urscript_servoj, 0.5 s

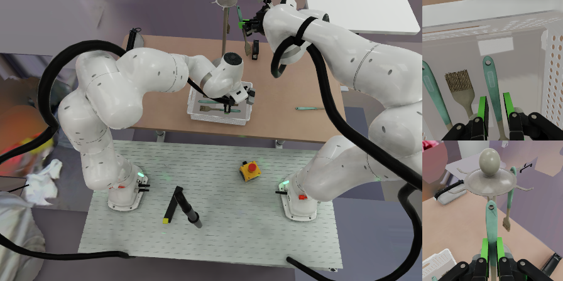R joints 57 -18 -22 -133 64 171 -72, 544 -90 337, 59 65 -47, 74 -67 0, 13. L joints -67 15 15 -122 -4 136 44, 341 -51 18, 0 0 -100, -100 4 0, 27. Camera -258 -5 980, 40 2 -91, 6 -100 0
servoj([0.9897, -0.3161, -0.3814, -2.3168, 1.1090, 2.9836, -1.2636]) # right
rq_move(218) # right
servoj([-1.1774, 0.2541, 0.2570, -2.1228, -0.0700, 2.3731, 0.7683]) # left
rq_move(175) # left

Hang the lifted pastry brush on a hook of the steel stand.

servoj([1.1299, -0.3089, -0.4941, -2.2803, 1.4019, 3.0232, -1.5687]) # right
rq_move(255) # right
servoj([-1.1738, 0.2528, 0.2531, -2.1259, -0.0700, 2.3769, 0.7684]) # left
